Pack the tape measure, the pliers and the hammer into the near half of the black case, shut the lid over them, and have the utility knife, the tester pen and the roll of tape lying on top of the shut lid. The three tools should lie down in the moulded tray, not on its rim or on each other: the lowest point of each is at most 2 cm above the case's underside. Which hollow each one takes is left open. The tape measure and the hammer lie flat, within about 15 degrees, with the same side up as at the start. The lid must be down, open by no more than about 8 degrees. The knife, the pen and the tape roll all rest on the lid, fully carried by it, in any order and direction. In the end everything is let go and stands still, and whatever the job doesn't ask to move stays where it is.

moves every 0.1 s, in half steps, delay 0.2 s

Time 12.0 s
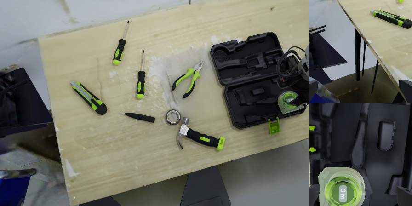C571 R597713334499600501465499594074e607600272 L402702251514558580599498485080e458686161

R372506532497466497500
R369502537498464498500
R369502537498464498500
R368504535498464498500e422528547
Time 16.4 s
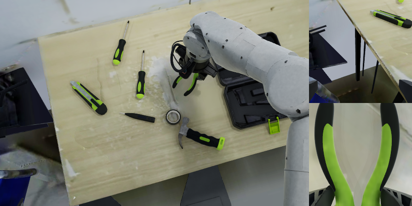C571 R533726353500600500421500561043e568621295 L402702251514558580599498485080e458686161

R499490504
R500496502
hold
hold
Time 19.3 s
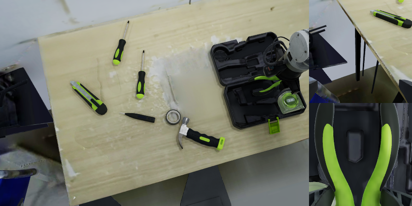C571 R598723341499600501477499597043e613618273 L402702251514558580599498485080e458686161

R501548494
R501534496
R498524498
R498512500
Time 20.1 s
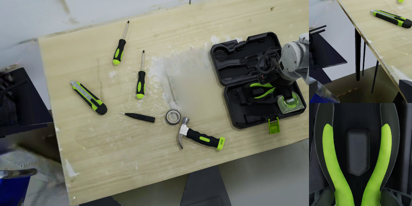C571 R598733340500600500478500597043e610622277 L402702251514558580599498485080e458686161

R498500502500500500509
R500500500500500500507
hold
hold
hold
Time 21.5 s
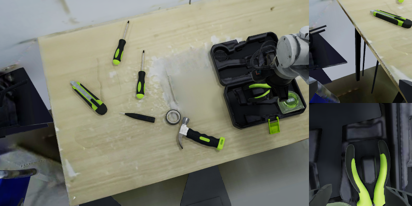C571 R579712329501600501494499600051e616616269 L402702251514558580599498485080e458686161

R392504415496524501500
R390496423498522500500
R390498423498520500500
R396502424498520500500
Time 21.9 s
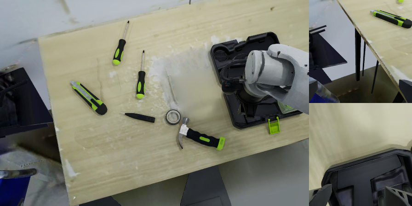C571 R560711316500600501512499599051e615616270 L402702251514558580599498485080e458686161

R400490433501522496500e414414555
R406484443503520495500e418430550
R419490441501518494500e423452543
R443494453501512494500e436462531
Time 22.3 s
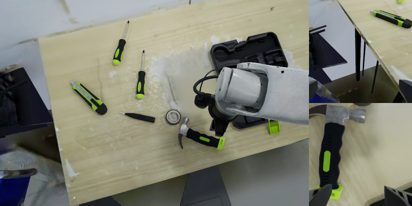C571 R542711305497600500526501597051e606609277 L402702251514558580599498485080e458686161

R464498470501506496500
R486498491
R497500497e487488503
Re492490500
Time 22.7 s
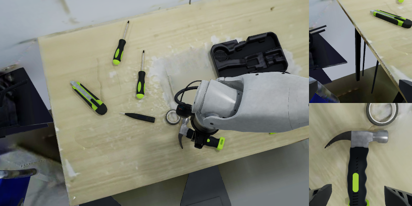C571 R534711298500600500533500594051e597603282 L402702251514558580599498485080e458686161

hold
hold
hold
hold
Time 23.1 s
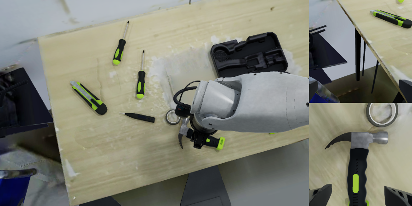C571 R534711299499600501533500595052e594603283 L402702251514558580599498485080e458686161

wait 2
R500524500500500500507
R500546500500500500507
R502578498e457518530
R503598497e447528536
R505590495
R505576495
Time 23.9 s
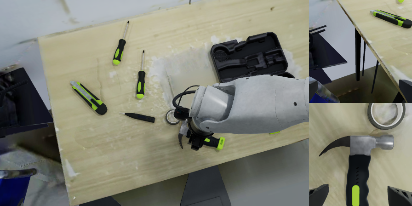C571 R533724299498600501533500594057e591606286 L402702251514558580599498485080e458686161

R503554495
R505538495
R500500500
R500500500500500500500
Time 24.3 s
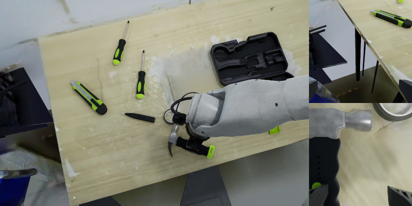C571 R533732300498600501533499595057e586610289 L402702251514558580599498485080e458686161

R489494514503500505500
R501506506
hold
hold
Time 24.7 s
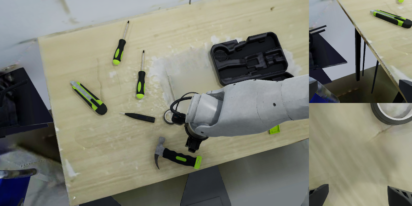C571 R532732300498600501532500595057e586611289 L402702251514558580599498485080e458686161

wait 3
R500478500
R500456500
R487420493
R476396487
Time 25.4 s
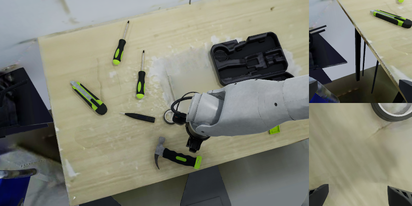C571 R533729299499600500533500595057e586608288 L402702251514558580599498485080e458686161

R446414464504496501500e465428484
R424442445504492499500e424436500
R431468440503488497500
R442482448501490496500
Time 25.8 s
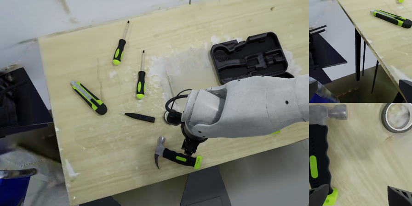C571 R524714291499600500533501595057e584599286 L402702251514558580599498485080e458686161

R461492463
R473496476
R488498487e474484496
R495500495e483486494
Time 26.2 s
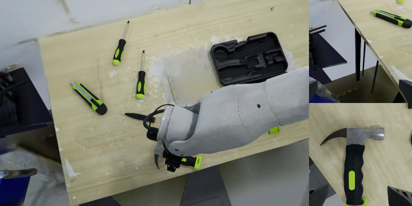C571 R515711283500600500529500596057e572594287 L402702251514558580599498485080e458686161

hold
hold
hold
hold
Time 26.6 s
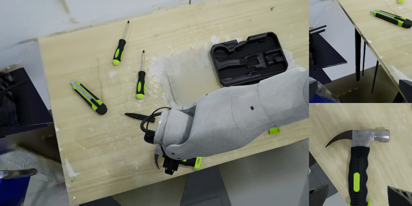C571 R515711283501600500529500596057e569593287 L402702251514558580599498485080e458686161

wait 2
R500522500
R500546500
R503578497
R501596496
R504592491
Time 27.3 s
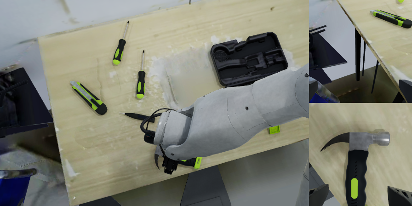C571 R514719284500600501529499596057e567597289 L402702251514558580599498485080e458686161

R504578491
R504554493
R501536494e500538510
R501518496e505524505
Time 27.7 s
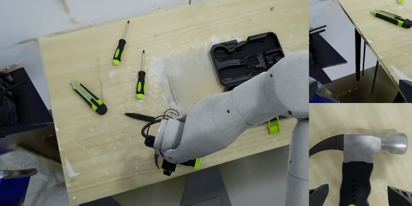C571 R515734283500600500529500596057e562608293 L402702251514558580599498485080e458686161

R501508496
hold
hold
hold
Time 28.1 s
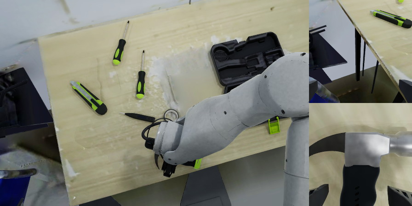C571 R515736283501600500528500596057e562611294 L402702251514558580599498485080e458686161

R500500500500500500460
R500500500500500500460
R500500500500500500460
R500500500500500500467
R500500500500500500467
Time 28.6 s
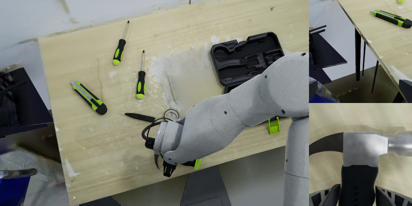C571 R515736283501600500528500596034e562611294 L402702251514558580599498485080e458686161

R500500500500500500467
R500484500
R500466500
R498444502
R497432505
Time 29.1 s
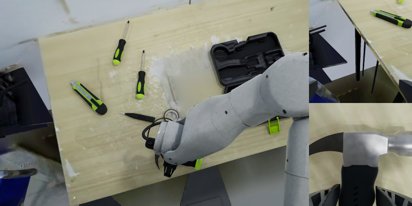C571 R515733282501600499528500596034e563609293 L402702251514558580599498485080e458686161

R496444507
R496460507
R498480502
R498490502
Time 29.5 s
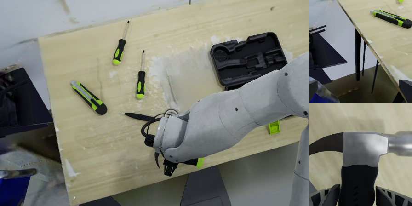C571 R515723283501600500528500596034e566602291 L402702251514558580599498485080e458686161

R498496500
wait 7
R518498512500498500490
R538496523500494500490
R573494542500492500490
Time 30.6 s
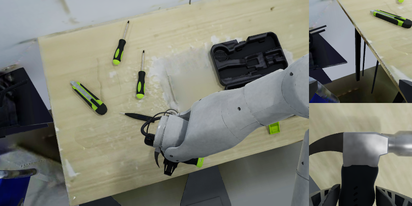C571 R515722283500600500527500596034e570601290 L402702251514558580599498485080e458686161

R592490555500490502490
R608488566502492502490
R609486571502492502490
R613486572502492500490e571476454
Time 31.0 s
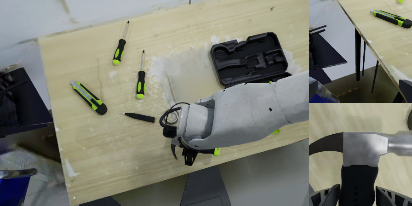C571 R532721293500600500517500598034e583599286 L402702251514558580599498485080e458686161

R613484576502490500490e557474455
R612482578504488501490
R612482578504490501490
R606484570502490500490
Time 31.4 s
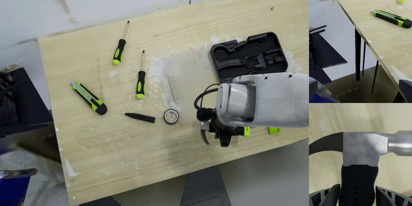C571 R555719306500600499507501600034e596595278 L402702251514558580599498485080e458686161

R596486566504490501490
R580488554504494499490e529506482
R566492543502496498490e523512487
R543496528500496502490
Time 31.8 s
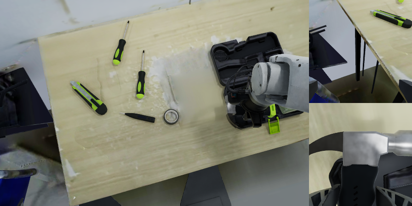C571 R575717317501600500500500600034e601594273 L402702251514558580599498485080e458686161

R533498519
R516498510
R509500504
R504502499
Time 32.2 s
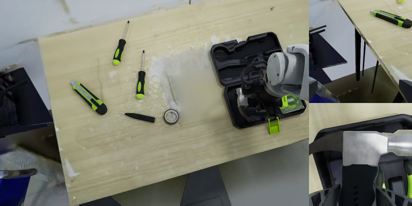C571 R581716322500600500498500600034e604595272 L402702251514558580599498485080e458686161

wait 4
R502520500
R500538502
R500556498
R501564494
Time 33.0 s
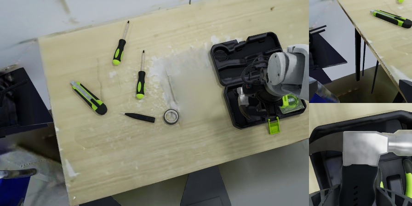C571 R581719322500600501498499600034e603597274 L402702251514558580599498485080e458686161

R502558492
R502550492
R501534496
R501524496
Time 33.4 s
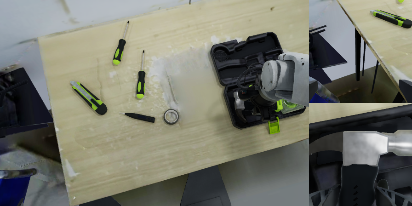C571 R581730322500600500498500600034e602603278 L402702251514558580599498485080e458686161

R498512498
R498506498e506508499
Re507506497
hold
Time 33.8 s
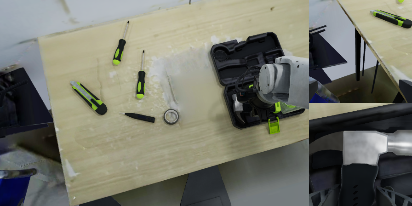C571 R581732322500600500498500600034e602605279 L402702251514558580599498485080e458686161

hold
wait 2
R500502498500500500514
R500500498500500500509
R500500498500500500507
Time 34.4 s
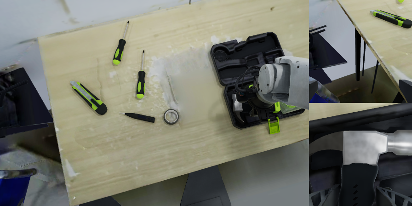C571 R581732322500600500498500600034e602605279 L402702251514558580599498485080e458686161

hold
hold
hold
R502476502
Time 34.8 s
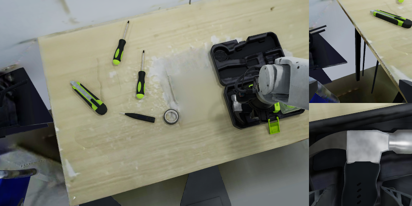C571 R581733322500600500498500600042e602604278 L402702251514558580599498485080e458686161

R500452502
R488416526504498499500
R478394546509496496500
R458426591520492492500
R439468620525488489500e450510540
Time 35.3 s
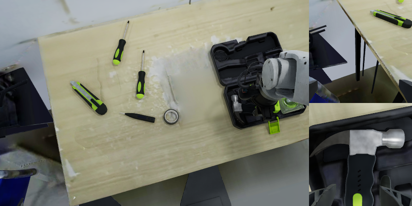C571 R580719324502600501497499600042e601600277 L402702251514558580599498485080e458686161

R436502623523488487500e434534559
R440518616519488486500
R441518612520488484500
R437516611520488484500
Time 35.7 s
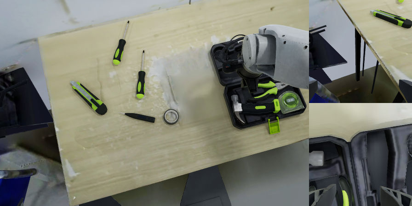C571 R568715350508598519489482598042e591601284 L402702251514558580599498485080e458686161

R445516592515490487500e430552538
R451514575513490488500e443552529
R469514549508494493500
R477512530505496495500
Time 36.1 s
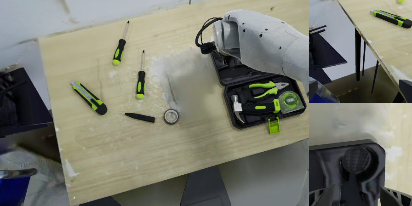C571 R558716370515593533481470594042e577609292 L402702251514558580599498485080e458686161

R489506514
R493504505
hold
hold
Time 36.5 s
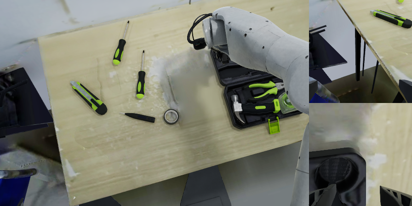C571 R555717374517592535479469593042e572613294 L402702251514558580599498485080e458686161

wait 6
R505516507500498500490
R509532514500498500490
R517556518498498500494
R518570522
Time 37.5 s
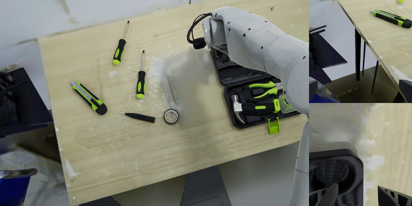C571 R556719376516592536478468592033e571616294 L402702251514558580599498485080e458686161

R517568518
R512560511
R505542505
R503530503
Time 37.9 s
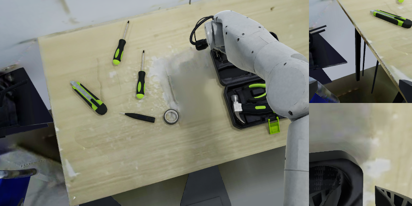C571 R559731381516592536477469592033e568626296 L402702251514558580599498485080e458686161

R500516500
R500506498
hold
hold
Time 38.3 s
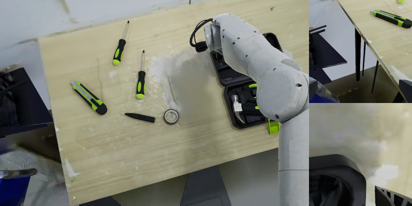C571 R559734381516592535477469592033e566631296 L402702251514558580599498485080e458686161

hold
R493500496
R485500495
R486500497
R492500498
hold
